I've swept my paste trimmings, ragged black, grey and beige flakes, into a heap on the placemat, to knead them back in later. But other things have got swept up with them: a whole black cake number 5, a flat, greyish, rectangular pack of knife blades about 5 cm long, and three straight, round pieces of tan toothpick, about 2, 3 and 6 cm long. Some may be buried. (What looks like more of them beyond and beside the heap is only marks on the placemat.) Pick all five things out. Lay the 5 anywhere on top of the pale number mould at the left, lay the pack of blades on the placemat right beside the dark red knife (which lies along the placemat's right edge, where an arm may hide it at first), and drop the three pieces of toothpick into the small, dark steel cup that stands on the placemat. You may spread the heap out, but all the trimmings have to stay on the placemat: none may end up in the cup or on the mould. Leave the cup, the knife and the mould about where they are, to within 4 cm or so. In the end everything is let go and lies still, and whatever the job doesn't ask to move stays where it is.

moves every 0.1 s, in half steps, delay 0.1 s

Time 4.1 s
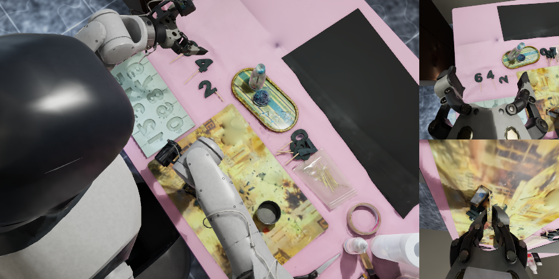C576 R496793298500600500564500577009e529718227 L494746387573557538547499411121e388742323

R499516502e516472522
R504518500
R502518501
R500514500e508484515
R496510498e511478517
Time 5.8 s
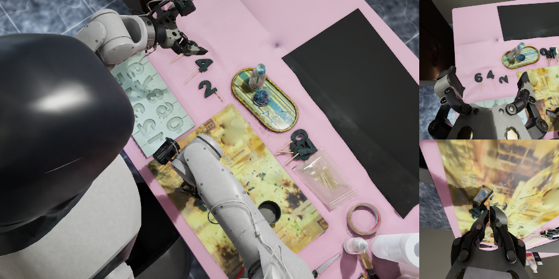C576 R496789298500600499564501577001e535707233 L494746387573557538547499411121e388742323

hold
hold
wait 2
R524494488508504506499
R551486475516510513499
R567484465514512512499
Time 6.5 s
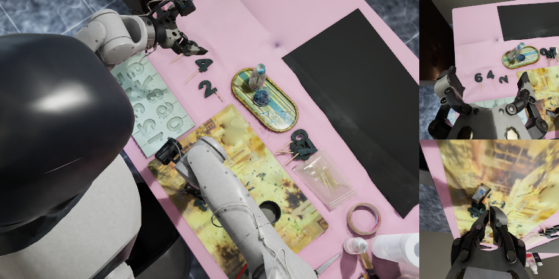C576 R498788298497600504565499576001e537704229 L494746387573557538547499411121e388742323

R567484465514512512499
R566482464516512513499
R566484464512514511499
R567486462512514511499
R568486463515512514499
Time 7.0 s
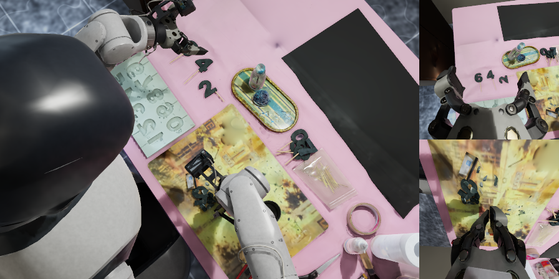C576 R513784290486597518573498568001e538697206 L494746387573557538547499411121e388742323

R568488463512512511499
R568492463512514511499
R567494462516514513499
R566498460512514511499
R562504458512512513499
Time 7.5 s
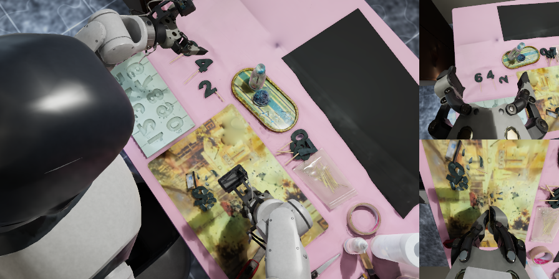C576 R528781283477591535580498560001e534692190 L494746387573557538547499411121e388742323

R563508460515512514499
R559512460512512513499
R537524472504508506499
R518534482
R505524491
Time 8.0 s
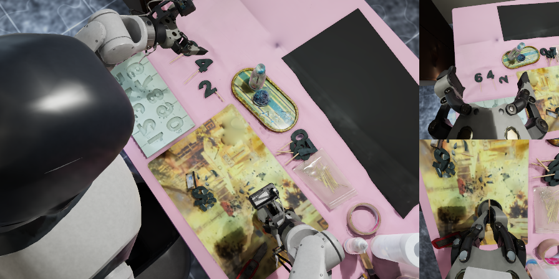C576 R541784276473585546585499552001e531691184 L494746387573557538547499411121e388742323

R498512495497498501515
R497504496497498501515
R496502495499498502511
R496502495
R496502495
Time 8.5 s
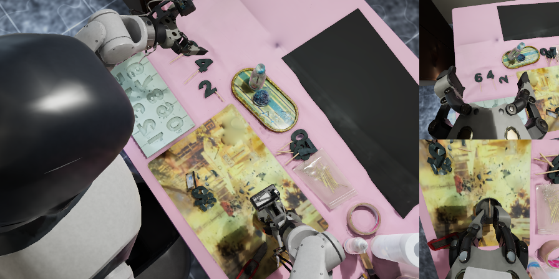C576 R542786276473585545585500552015e531692185 L494746387573557538547499411121e388742323

R497502496
hold
R489470503
R477440511
R489450512
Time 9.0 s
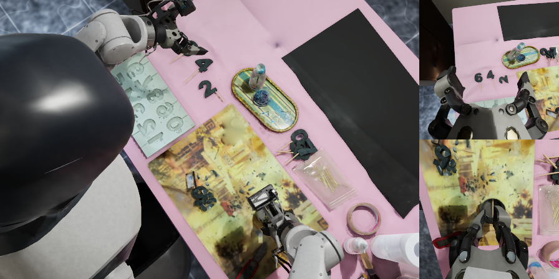C576 R539783275471585544585501553015e531691184 L494746387573557538547499411121e388742323

R502480505
R504498500
hold
hold
hold
R476504512491506495514
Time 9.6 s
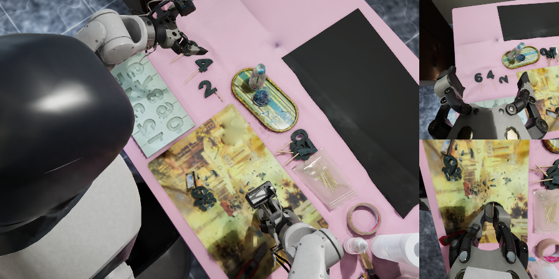C576 R538779277471585545585501553015e531690183 L494746387573557538547499411121e388742323

R448510523484510492514
R425512531485510494509
R451508522492506498500
R450510519490504497500
R443514523483510494500
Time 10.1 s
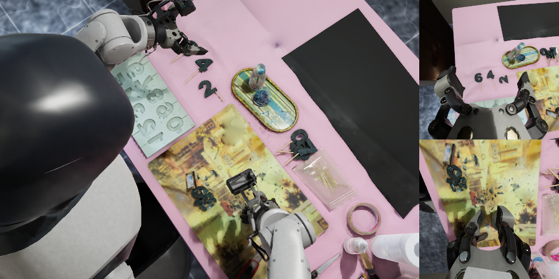C576 R529781281480591536589501546029e532692187 L494746387573557538547499411121e388742323

R421514531482510495500
R449508521490506497500
R447510520492504498500
R443516523485512494500
R421514531482510495500
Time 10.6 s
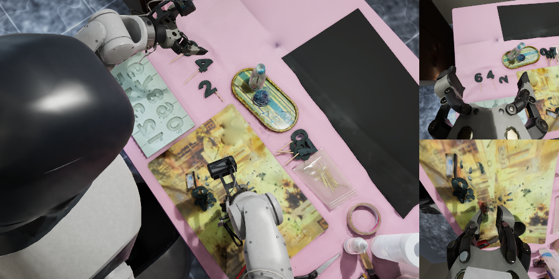C576 R517784286489596525593501536029e535697196 L494746387573557538547499411121e388742323

R446508522489504499500e500536547
R446510522489504499500e497538550
R441516524485510494500
R427514532487508495500
R449510521490504497500
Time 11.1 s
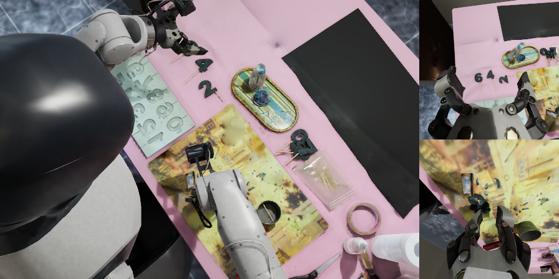C576 R503787291495599513596501528029e536706212 L494746387573557538547499411121e388742323

R460512516492504498500
R469516513490508497500
R467516512492506498500e499500555
R472514510495504497500e501490550
R484510510496502495500
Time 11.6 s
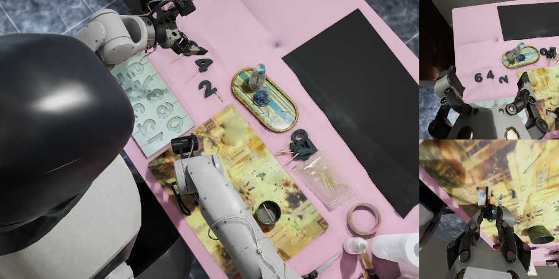C576 R493791294497600505597502523029e535710226 L494746387573557538547499411121e388742323

R486508509495502497500
R486506506495504497500
R486506506e501488534
R484508505496502500500e502482535
R492506507496502498500
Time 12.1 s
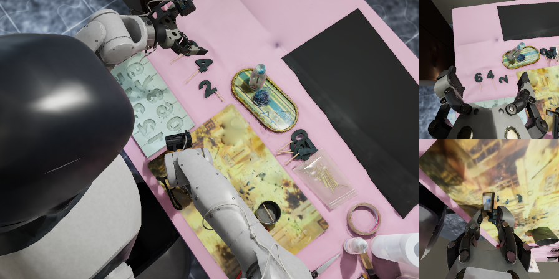C576 R490793296499600501598501521029e534709233 L494746387573557538547499411121e388742323

R495504506
hold
hold
hold
R497508501
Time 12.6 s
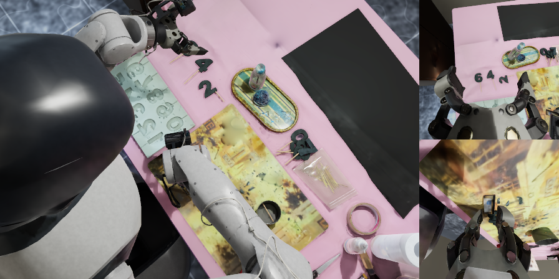C576 R489793297500600500598500520029e534708236 L494746387573557538547499411121e388742323

R497516501
R498520499
R500520500e500494513
R500514500e502488514
R504508502
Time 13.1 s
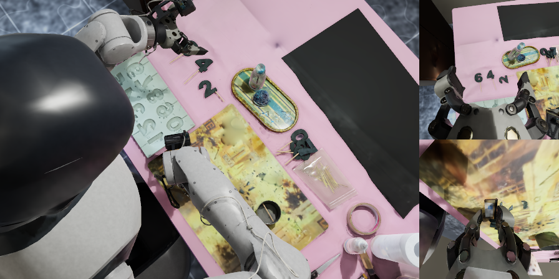C576 R488797297499600500598501520029e533708237 L494746387573557538547499411121e388742323

R504504502501500498483
R502502501501500498483
R501500498498500499489
R501500498498500499489
R501500498500500500489
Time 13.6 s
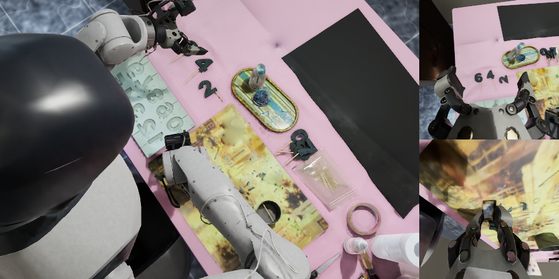C576 R489798297500600500598500520024e534707238 L494746387573557538547499411121e388742323

R501482498
R500462500
R504450502
R504450505
R504470505e512470508
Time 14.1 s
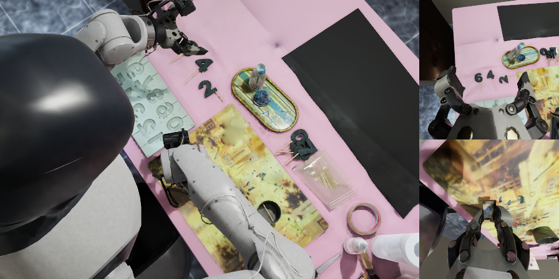C576 R488791296499600499598501520024e535705238 L494746387573557538547499411121e388742323

R504488505e506480510
R505496503
hold
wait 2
R515498474500514500490
R531498448500526500490
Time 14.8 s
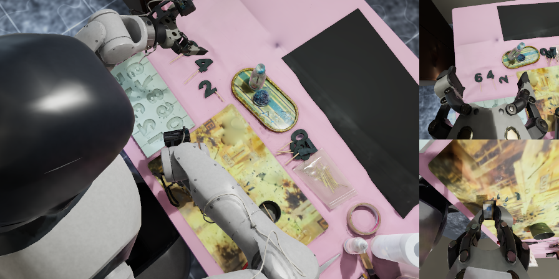C576 R489788296500600500598500518024e537701237 L494746387573557538547499411121e388742323

R530500450498524499490
R529500448498524499490
R533500440500528500490
R532502447499524502490
R530500446499524502490
